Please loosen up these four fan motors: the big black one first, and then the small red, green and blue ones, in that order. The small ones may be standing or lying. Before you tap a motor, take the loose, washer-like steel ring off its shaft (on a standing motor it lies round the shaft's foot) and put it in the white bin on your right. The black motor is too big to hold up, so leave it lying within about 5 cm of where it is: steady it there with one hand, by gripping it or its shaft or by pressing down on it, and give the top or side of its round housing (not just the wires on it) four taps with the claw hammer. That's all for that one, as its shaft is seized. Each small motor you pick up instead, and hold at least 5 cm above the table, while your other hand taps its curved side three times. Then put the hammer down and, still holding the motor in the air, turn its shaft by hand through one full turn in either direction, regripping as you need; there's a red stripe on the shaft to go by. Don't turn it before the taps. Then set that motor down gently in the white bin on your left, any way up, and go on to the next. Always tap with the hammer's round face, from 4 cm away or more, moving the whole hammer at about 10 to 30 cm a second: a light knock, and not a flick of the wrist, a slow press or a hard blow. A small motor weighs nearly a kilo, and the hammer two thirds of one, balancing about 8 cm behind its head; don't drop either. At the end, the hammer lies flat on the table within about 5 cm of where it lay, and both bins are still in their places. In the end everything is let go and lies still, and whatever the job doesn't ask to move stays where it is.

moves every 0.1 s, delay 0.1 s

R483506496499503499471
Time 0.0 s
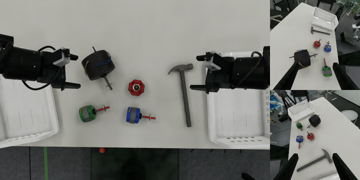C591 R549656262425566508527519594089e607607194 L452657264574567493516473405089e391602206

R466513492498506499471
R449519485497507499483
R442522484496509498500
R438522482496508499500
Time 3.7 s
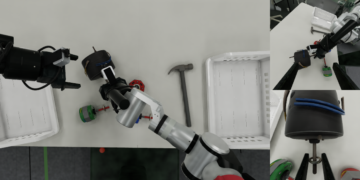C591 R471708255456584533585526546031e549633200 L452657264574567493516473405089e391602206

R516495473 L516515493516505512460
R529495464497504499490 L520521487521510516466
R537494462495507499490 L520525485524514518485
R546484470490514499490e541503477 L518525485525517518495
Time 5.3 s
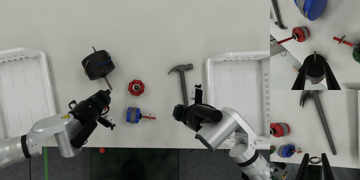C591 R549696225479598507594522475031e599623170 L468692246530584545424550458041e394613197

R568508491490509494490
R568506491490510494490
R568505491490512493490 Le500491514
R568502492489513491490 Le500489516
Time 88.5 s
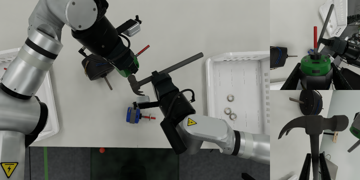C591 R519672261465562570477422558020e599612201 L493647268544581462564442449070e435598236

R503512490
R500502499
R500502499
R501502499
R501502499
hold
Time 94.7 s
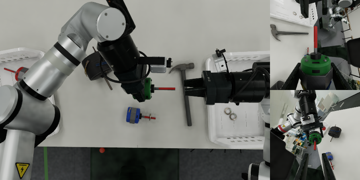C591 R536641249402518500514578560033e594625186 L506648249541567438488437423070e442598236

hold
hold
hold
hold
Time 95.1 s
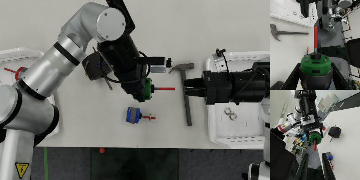C591 R537641250402518500515578561033e594625186 L506648249541567438488437423070e442598236

hold
hold
R485503498500501500500
R470506497500502500500
R465507494
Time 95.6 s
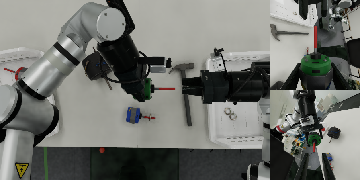C591 R533642250402519502516578561033e593626185 L506648249541567438488437423070e442598236

R468506496
R482503497499500501468
R493500498500500501468 Le498493503
R498500499500500500482 Le497492503
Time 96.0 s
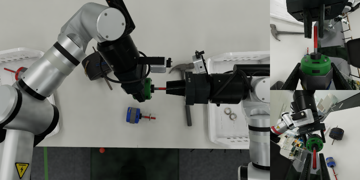C591 R523644249402518503516578560013e589629184 L506648248541567438488437424070e442598237

R499501500500500500492
R500501499486502500492 L501501500503499500490
R500501499472505500493 L501501499506498500490
R499500499460507500492 L500501500511498500490
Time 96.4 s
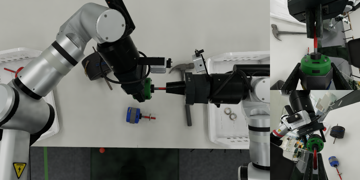C591 R523644249402518503517586548008e590628184 L506648249541569441489439421070e439596237

R499500499452508500492 L500501501513497500490
R499500499449509500492 L500501500514497500490
R499501498449508500492 L500502500514497500490e475490498
R499500497449508500492 L500502499514498500490
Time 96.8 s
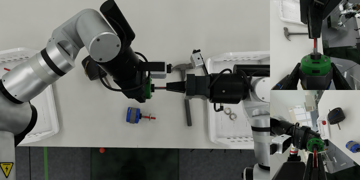C591 R523644250402518504516596475008e593626184 L506648249543579457492455411070e430596236

R499500497449508500493 L499502499514498500490
R499499497450508501493 L500502499513498499490
R498499497449508501493e515486505 L500502499513498499490
R498499498449508501493e516484506 L500502499513498500490
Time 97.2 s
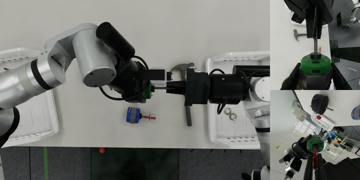C591 R524644250402518504508558419008e596623185 L506648250544586473495473404070e423593235

R499499498449508500493 L500503498513497500490
R499499498449508500493 L500503498513497499490
R498498497449508501492 L500503498513498499490
R498498498449508501492 L500503498513498500490
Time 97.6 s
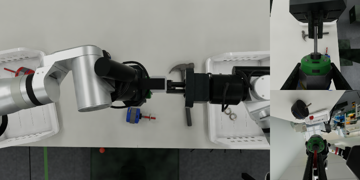C591 R524644250402518504492473404009e603616187 L506648250545589496499497400070e417592233

R498499497449508501492 L499503497512498500490
R498499497449508500492 L499503497512499499490
R499500497449507500492 L500503497512499500490
R499500496449507500492 L500503497513499500490
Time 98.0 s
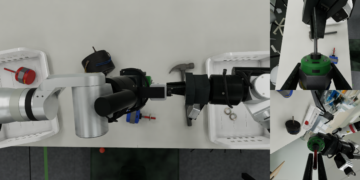C591 R523644250402517504483418445009e606612189 L506648251545588514502514401070e414591232

R499501496448508500492 L500504496513499500490
R499502495449508500493 L499504495513499501490
R499502495449507500493 L499504496513499501490
R499502496448507500493e505482513 L500504496513500500490
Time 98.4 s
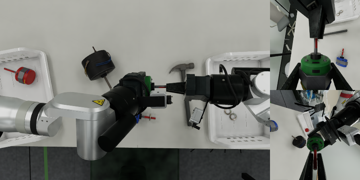C591 R523643250402517504485406531008e609605193 L506648251544582536507537407070e415595231

R499502496448508500493e504483512 L500504497513500501490
R500501496448508500493 L500504497513499501490
R500501496448508500493 L500503497513499501490
R499502495458506500492 L500504497510500501490
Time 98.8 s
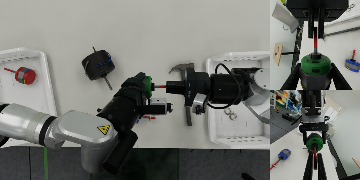C591 R523643251402517504496456590009e610599198 L506647252543573554510555417070e416601229

R499502496467504500492 L500504497508500501490
R499501496482501500492 L500503497505501501490
R499501495496499500492 L500503497
R499502495 L500503497
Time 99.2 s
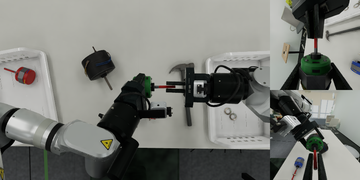C591 R523643251402518504502493600009e610596200 L506648252541567561512563423070e418605228

R499502495 L500503497
R499502496 L500503497
R499502496 L500503497
R500501497 L500502498
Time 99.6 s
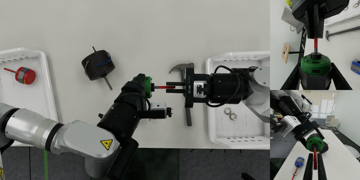C591 R523643250402518503502493600008e610596200 L506648252542567561511563423070e418604228

R500500498 L500502499
hold
hold
hold
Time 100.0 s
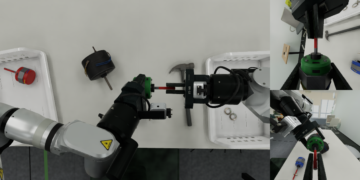C591 R523644250402518503502493600008e610596200 L506648251542567561510563423070e417604228

hold
R499500500500500500525
R499500500500500500525
R517497501501500500540
R535494502502500500527
R540496506517500498514
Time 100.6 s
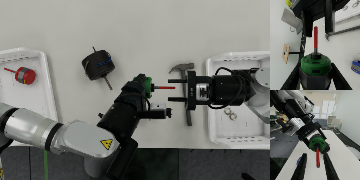C591 R527643248401517501500493600047e611596199 L506648252542567561510563423070e417604228

R534498506532498497500
R523501505537496497500 L482507498493492497490
R515502505538495497500e502510486 L463514497487484493490
R509502505538495497500e501512487 L446520498483478492490
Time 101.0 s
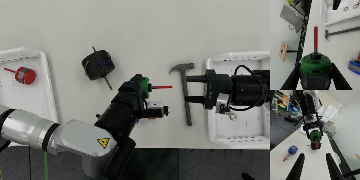C591 R538642249402520503493449586055e614594194 L501650251540570560519557420070e414604226

R507503505538495498500 L439523497482474491490
R506503504539494497500 L435523496483471492490
R505503505539494497500 L435523494483471492490
R505503504538494497500 L436522493484470492490
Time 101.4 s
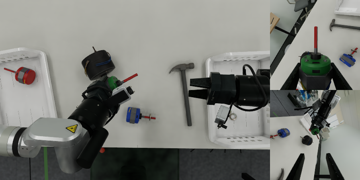C591 R541643250403522506482411541055e614598190 L477659251528580553556532423070e397601214

R504502504538494496500 L435522493485469493490e469486463
R505502504538493496500 L435523491487468494490e474486464
R505502505538493496500 L434523490488466494490
R505502505538493496500 L434523487490466495490
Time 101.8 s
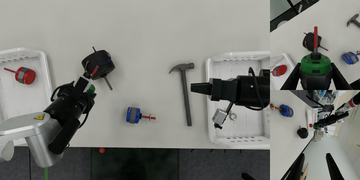C591 R542644251404525509474405483055e613601187 L452668248515588546588510453070e384595200

R505503505538493496500 L434521487491466496490
R505502505538492495500 L434520486491467496490
R505502505538492495500 L433518488493467497490
R505502505538492495500 L432517488494466498490
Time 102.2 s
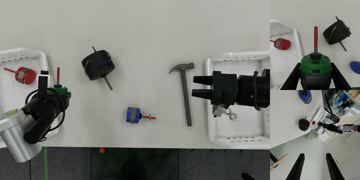C591 R544645252405528511473433431055e612605185 L426676244501592538600499501070e378586191

R505503504537492495500 L432516487494466498490
R505502505537492494500e498505496 L432514487495467499490
R505502505537492494500e498504497 L431513488495468500490e497492489
R505502505538491493500 L432513488496468501490e498499490
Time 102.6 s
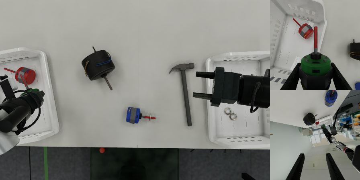C591 R546647253406530514481485403055e611608183 L399682241488595528587497548070e376580187

R505502505538490493500 L434514489497468502490
R505501504537490494500 L447525490497475502490
R505502505536491494500 L459535492499480501490
R505503505537491493500 L481544494499489500490
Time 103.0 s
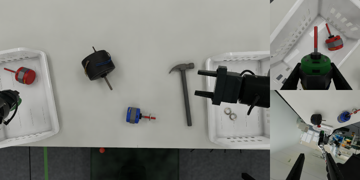C591 R548648254407532516498542409055e609611181 L375690238477595518562500579070e376584184

R505502505537490492500 L494547496499496500490
R505502504536490492500 L502538498
R505501504537489492500 L501528498
R505501504537489492500 L498520498
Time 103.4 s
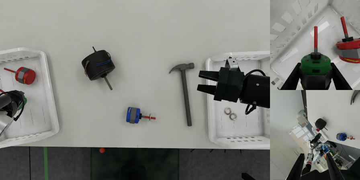C591 R550649255408535520520582447055e607614180 L372706237476596517557500582070e380598184

R505501505536489492500 L499516498
R504502505535489492500 L498508498499500500514
R504502505535490492500 L498502498499500500511
R505501504532490492500 L498501497499499501507
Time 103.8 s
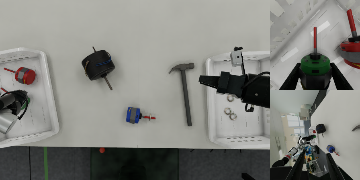C591 R551650256409536522538593502055e605617179 L372711238476596517557500582076e383603185

R505501503530490492500 L499502495
R503500504517495495500 L500502495
R501499502504500499500 L500502495
R501499502 L500501496
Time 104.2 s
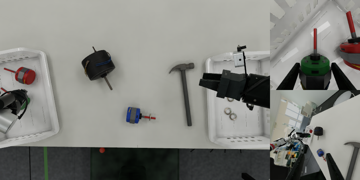C591 R552651256410538524544582536055e603619178 L372711238475595517557500582080e383603185

R501499502 L500501496
R501499503 L500501498
R501499503
R501499502
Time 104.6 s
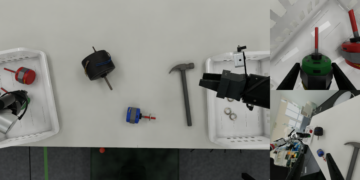C591 R552651256411537524544582536055e603619178 L372711237475596516556501583080e382602185

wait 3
L500484500500500499509
L500468500501500499509
L499456502501502500505
L501453500
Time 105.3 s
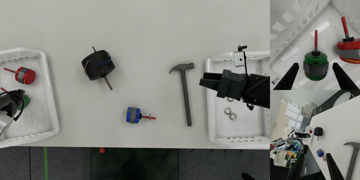C591 R553651257411537525544582536055e603619178 L372703237476596516557500583088e379596184

L520463498496515499500
L539475496492527498500
L554488494491533496500
L558495496492536496500
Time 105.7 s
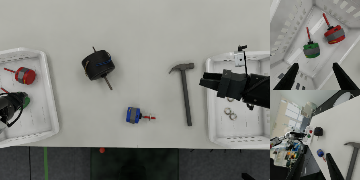C591 R553651257411537525544582536055e603619178 L383690235482597514577505564088e376584185

L561501494493537495500
L563503495494537493500
L563504495495537493500
L563504495497537493500e509524509
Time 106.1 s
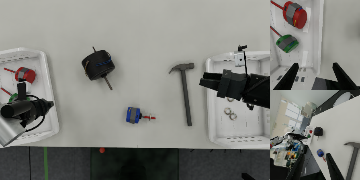C591 R553651257411537525544582536055e603619178 L407691232496599509599503513088e378587189

L564504495499538492500e511526509
L564504494499537492500
L563504495500537492500
L563504495502537491500
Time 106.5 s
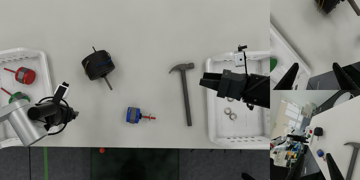C591 R553651257411537525544582536055e603619178 L432693229510599505591493458088e382597193

L563504494504537491500
L563503494505537490500
L564503494506537490500
L562504495507536490500
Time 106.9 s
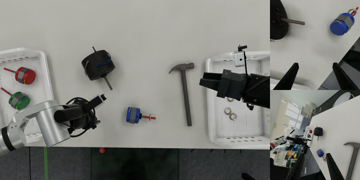C591 R553651257411537525544582536055e603619178 L458695226524597500553487416088e390606200

L562504494508536489500
L561504494509535489500
L553503495509529491500e528519512
L545502496508524492500e525516509
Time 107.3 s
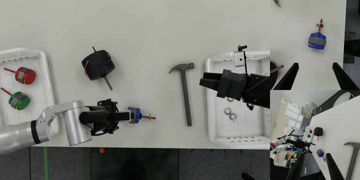C591 R553651257411537525544582536055e603619178 L482697223538593495502494400088e401614208

L525501497504513495500
L508500500501503498500
hold
hold
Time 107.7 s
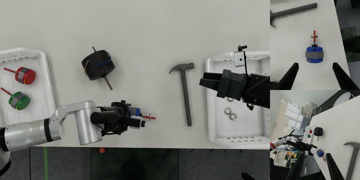C591 R553651257411537525544582536055e603619178 L491697222542590494485500401088e407617209

hold
L505511500
L510523500
L513528498
L513528498
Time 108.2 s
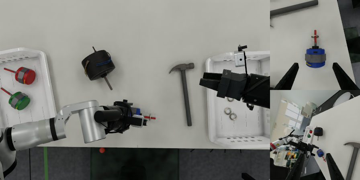C591 R553651257411537525544582536055e603619178 L493702222542590494485501401088e409619209

L512524498
L511520497
L507511498500500500467
L502504498499500500467
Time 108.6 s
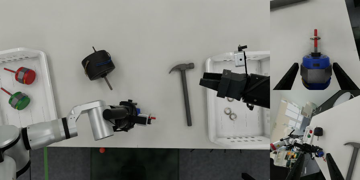C591 R553651257411537525544582536055e603619178 L497712222542590494485500401082e417624208

L500501500500500500480
L500500500500500500487
L500500500500500500486
L500501499500500500486
R485503500 L500484500
R470506500 L500468500
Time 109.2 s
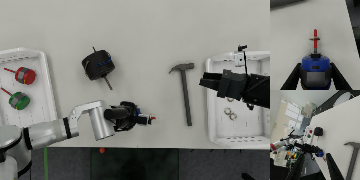C591 R552651257411537525545582535055e603619178 L497712221541591493485500401070e417624208

R454509497 L507453510503493495490
R447510497 L511447520507486492490
R452508497 L512454529509477487490
R462505498 L515461535510470483490
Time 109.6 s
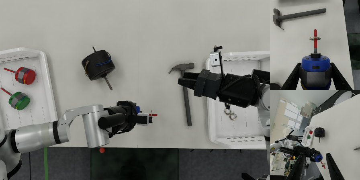C591 R535655258411538526545582535055e598623178 L499696226547588505501505400070e411622205

R480502498 L515463537510467481490
R492500498 L517461537509468479490
L518459538507469477490
L517458540507470476490e533526454
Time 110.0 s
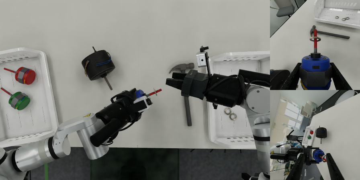C591 R528656258411537525544582536055e596625179 L503682242556572541549511414070e411629190

L515463534505477478490e533520463
L512470527503482481490
L506483516502490490490
L504490506502498495490
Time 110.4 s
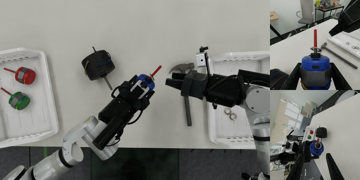C591 R528656257411537525544582536055e595625179 L508672253557555561574499432070e421636176

L503493502
L502493503
L502493503
L502493503
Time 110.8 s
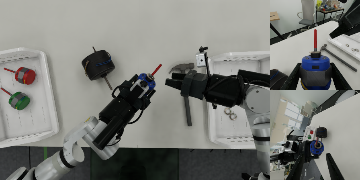C591 R528656257411537525544582536055e595625179 L509671254557553562575497434070e422637175

L502493503
L502495502
L501497501
hold
